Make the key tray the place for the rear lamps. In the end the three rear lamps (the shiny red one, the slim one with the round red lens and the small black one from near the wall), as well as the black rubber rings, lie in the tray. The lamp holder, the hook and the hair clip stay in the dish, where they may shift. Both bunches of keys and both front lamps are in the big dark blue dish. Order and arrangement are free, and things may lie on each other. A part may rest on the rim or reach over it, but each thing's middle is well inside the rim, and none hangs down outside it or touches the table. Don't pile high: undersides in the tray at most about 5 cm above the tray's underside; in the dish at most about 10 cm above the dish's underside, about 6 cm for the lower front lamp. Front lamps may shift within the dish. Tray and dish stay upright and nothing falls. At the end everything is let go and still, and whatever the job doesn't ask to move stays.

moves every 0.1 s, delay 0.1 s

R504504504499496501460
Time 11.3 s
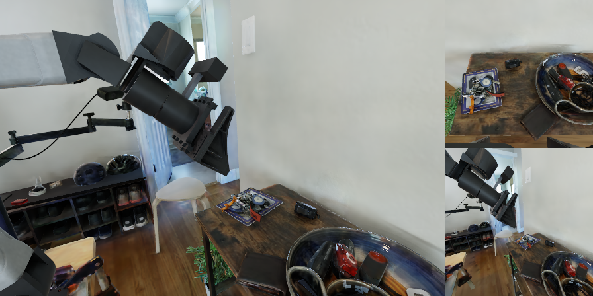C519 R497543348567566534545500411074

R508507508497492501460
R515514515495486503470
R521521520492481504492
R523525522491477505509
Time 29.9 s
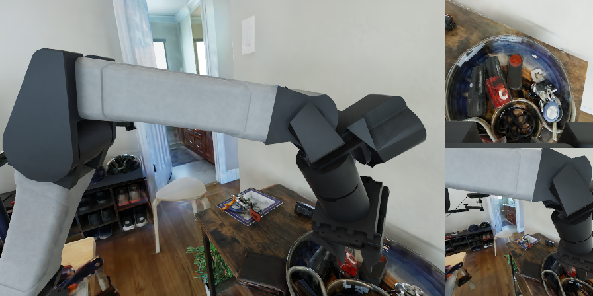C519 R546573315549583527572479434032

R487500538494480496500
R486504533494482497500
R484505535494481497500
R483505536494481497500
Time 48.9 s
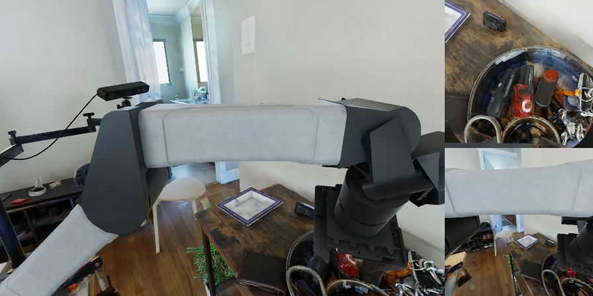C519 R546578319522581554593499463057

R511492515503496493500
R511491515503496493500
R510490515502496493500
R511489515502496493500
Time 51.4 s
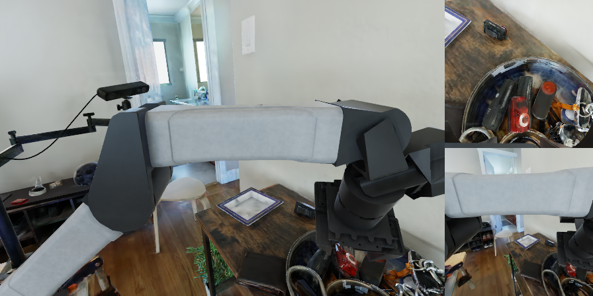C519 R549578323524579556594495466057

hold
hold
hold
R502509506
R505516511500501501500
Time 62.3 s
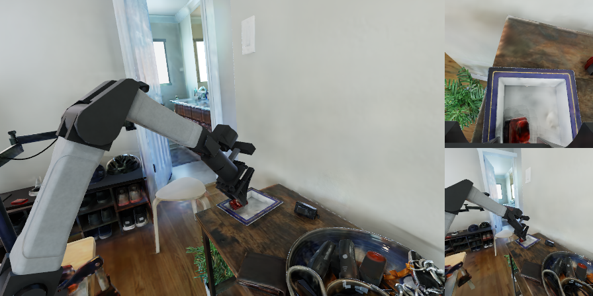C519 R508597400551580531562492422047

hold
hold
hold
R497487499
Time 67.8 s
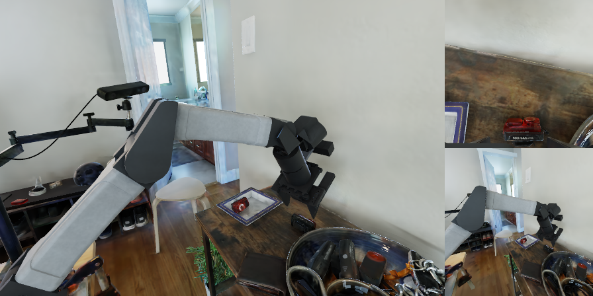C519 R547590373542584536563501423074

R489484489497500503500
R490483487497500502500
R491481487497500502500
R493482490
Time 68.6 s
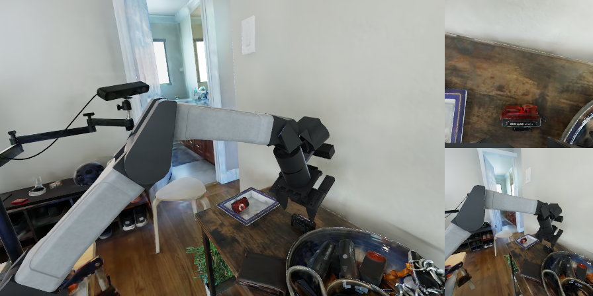C519 R544590369537587533564502423074

R497482497
R498483498
R499486499
R500491500
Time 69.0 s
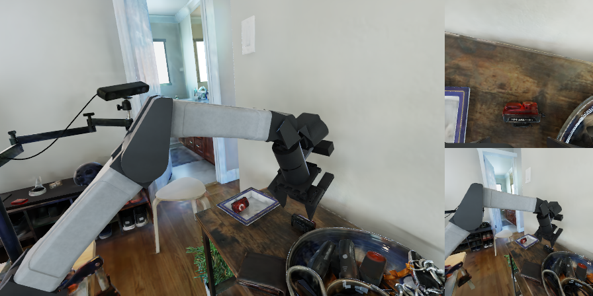C519 R543587369537587533564502423074

hold
R499504499
R499505499
R499505500
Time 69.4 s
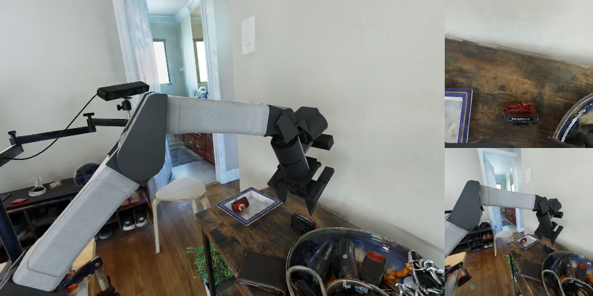C519 R543584369538586533564501423074

R499505500
R499505500
R499505500
R499504500
R499504500
R499504500
R499504500
R499504500
R499504500
R499504500
R500504500
R500504500
R500503500
R503512502497499500500
R506519505495497500500
R506519504495498500500
R508519505496498500500
R506514507497498499500
R508508509498498498500
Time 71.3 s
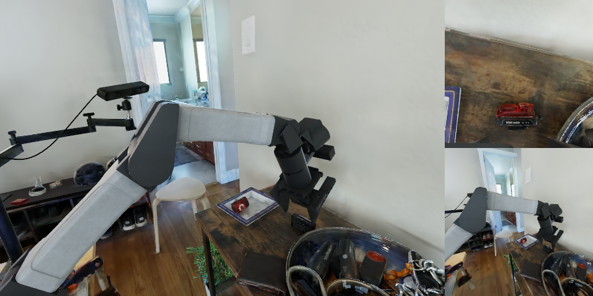C519 R545592368536588529565498424074

R508505509499498497500
R508504509
R507505508
R509506509
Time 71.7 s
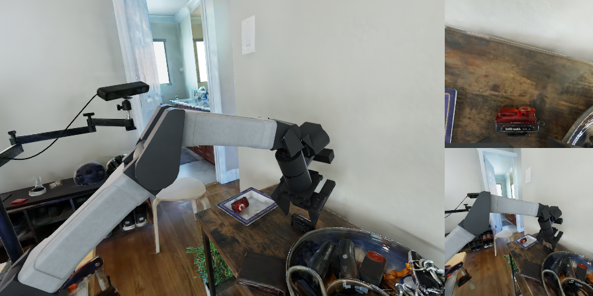C519 R545594369536589528565497424074

R510506510
R510506510
R509502509501499497500
R507499509501499497500
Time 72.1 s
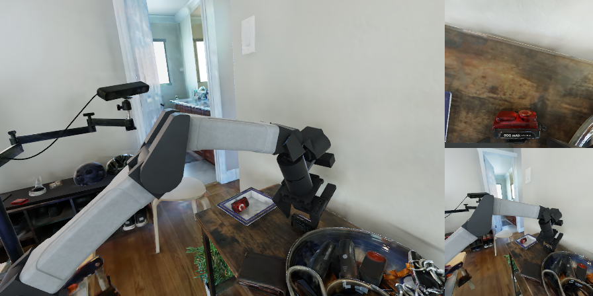C519 R546597369536589527565497424074

R507497508501499497500
R506497508501499497500
R506497508
R505498507
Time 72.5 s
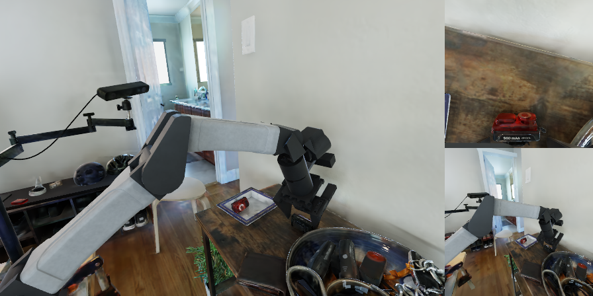C519 R547597370536589528565497424074

R504498506
R502499504
R502500502
R502500500
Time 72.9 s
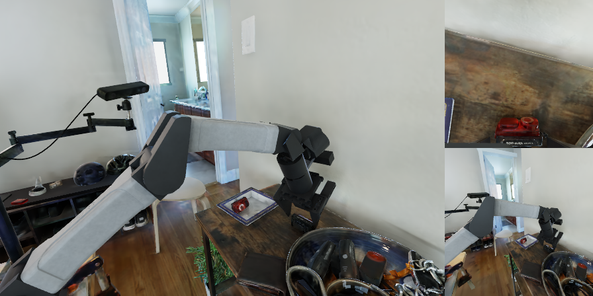C519 R548597371537588529566496425074

hold
hold
hold
hold
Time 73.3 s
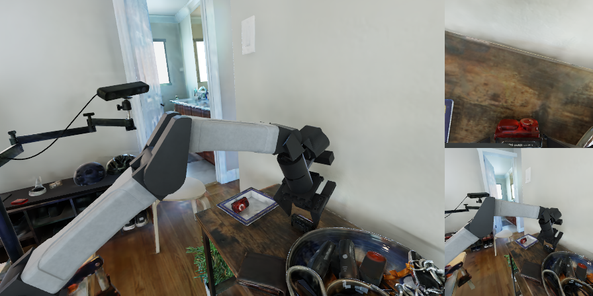C519 R548597372538588529566496425074

R500500499500501500460
R500500499500501500460
R500500499500500500460
R500500499500500500460
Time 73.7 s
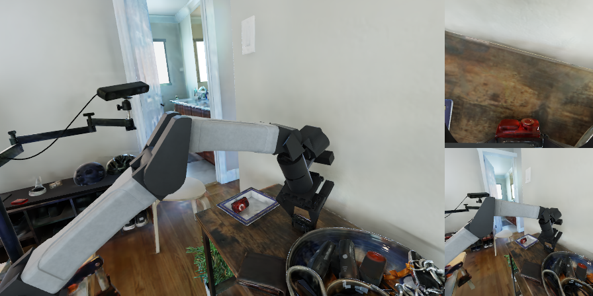C519 R548597372538588528566496425060

R500500500500500500460
R500500500500500500460
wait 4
R500486500501500499490
R500473500502500498490
R500453501502500496490
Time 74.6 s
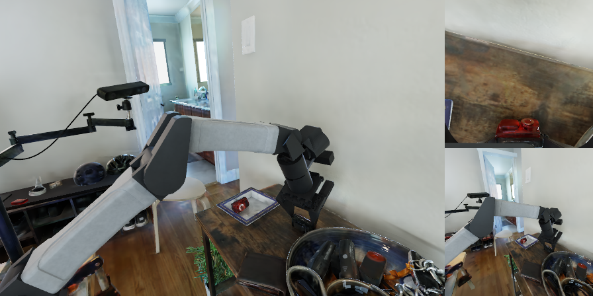C519 R548596372538588528566496425060

R498436502503500494490
R490438512503501494490
R479446521502501496490
R472455527502501498490
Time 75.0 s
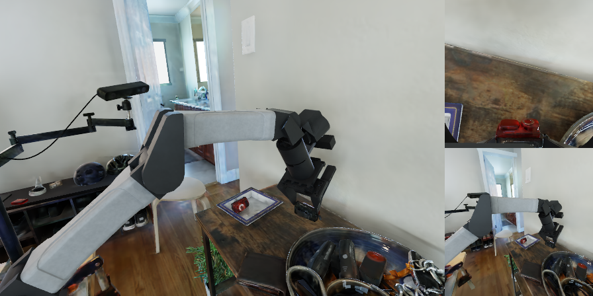C519 R550587373542586530566494425060

R468467534
R467475535502502500490
R468481533501504500490
R477484522501505500490
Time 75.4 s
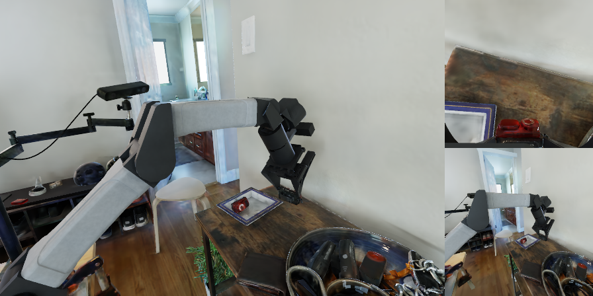C519 R541581385542585531567494426060

R476486521501505500490
R475486523501505501490
R472487527501505501490
R477485523501504500490
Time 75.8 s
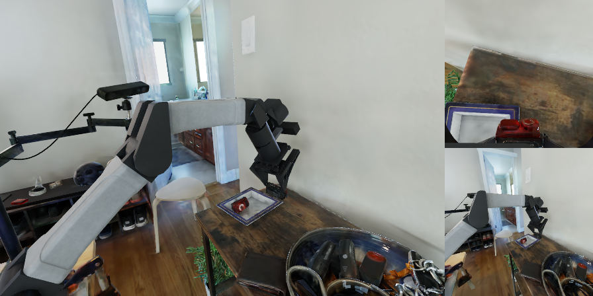C519 R534582393541586529565494424060

R477491526501504500490
R477498525501504501490
R478504524500505501490
R482515518499504502490
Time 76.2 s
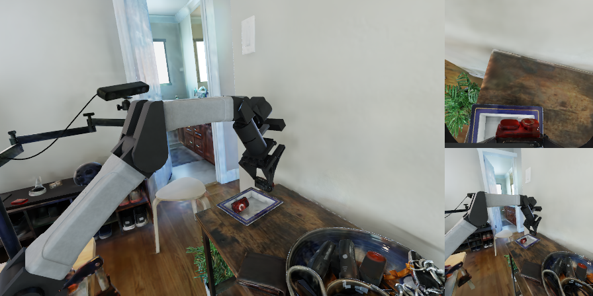C519 R526581403542586529564495424060

R488523512499503503490
R494527505498503503490
R496527501498503503490
R497520500498503502490
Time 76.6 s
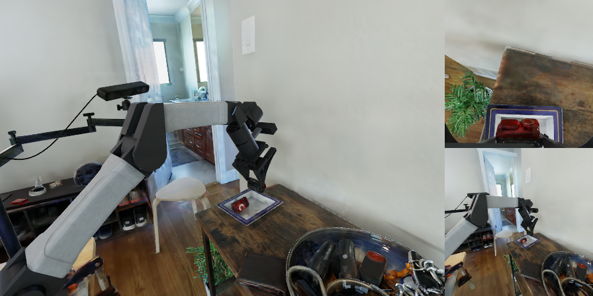C519 R522586408541587528564495423060

R499516499
R500513500
R500513500
R498514499
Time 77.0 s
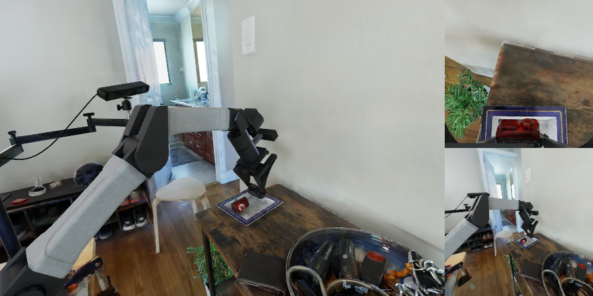C519 R522590407540588527563495422060

R499512499
R499512499
R499509500
R500505500
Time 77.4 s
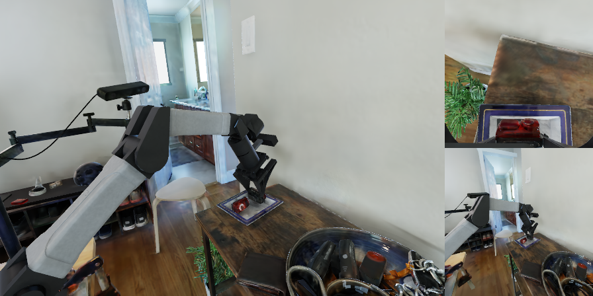C519 R522594407540588526563494422060

hold
R501499502
R501499502
R501499502
hold
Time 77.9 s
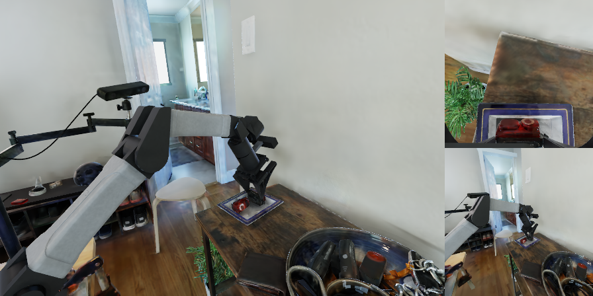C519 R522595407539588525563495422060

hold
R500498501
hold
hold
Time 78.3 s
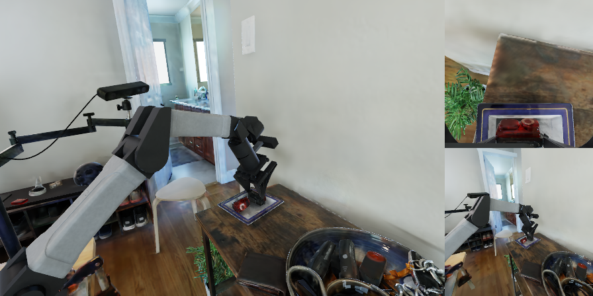C519 R522596407540588526562495422060

R499498500
R499498500
R499498500499500501516
R499499500499500501516
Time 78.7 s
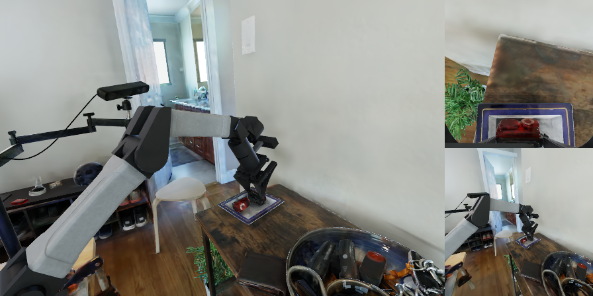C519 R522596407540588526562495422060

R499498500499500501515
R498499499
R497502498
R496505497
